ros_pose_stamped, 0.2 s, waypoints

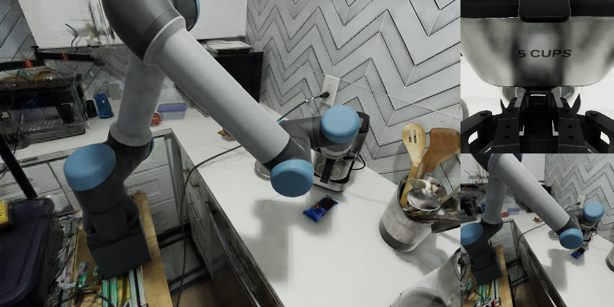R 671 -183 156, 59 38 -71, 53 -85 0, 25. Camera 98 -566 570, 39 73 -56, 89 -46 1
pose: {position: {x: 0.6711, y: -0.1825, z: 0.1559}, orientation: {x: -0.889, y: -0.255, z: -0.365, w: 0.107}}
gripper: {position: 0.0248}

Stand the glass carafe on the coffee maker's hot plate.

pose: {position: {x: 0.6725, y: -0.1819, z: 0.1538}, orientation: {x: -0.889, y: -0.255, z: -0.365, w: 0.106}}
gripper: {position: 0.0000}
